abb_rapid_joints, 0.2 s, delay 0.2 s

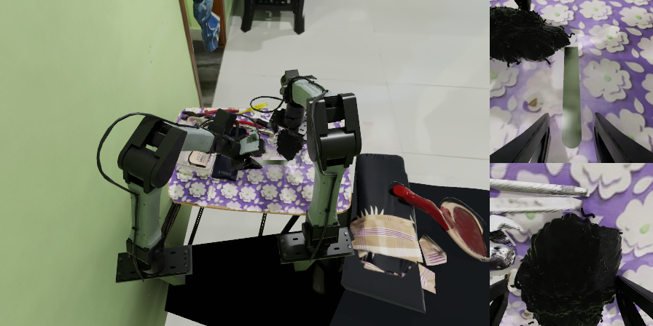R joints 2 112 77 -53 -1 34, 362 -218 34, 3 1 -100, -53 -84 -2, 98. L joints -34 119 63 -6 43 52, 292 -103 14, -9 -76 -64, -99 12 0, 42. Camera -184 -27 875, 48 -3 -88, -11 -99 -2
T_ROB_R: MoveAbsJ [1.6,111.8,77.2,-53.5,-0.6,34.1], vmax, fine, tool0;
T_ROB_R: g_MoveTo 98.2;
T_ROB_L: MoveAbsJ [-34.0,118.5,63.2,-6.4,43.2,52.0], vmax, fine, tool0;
T_ROB_L: g_MoveTo 42.5;

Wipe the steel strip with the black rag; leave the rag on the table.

T_ROB_R: MoveAbsJ [1.7,111.5,72.8,-51.8,-0.2,34.2], vmax, fine, tool0;
T_ROB_L: MoveAbsJ [-34.2,119.0,63.4,-7.1,42.5,52.2], vmax, fine, tool0;
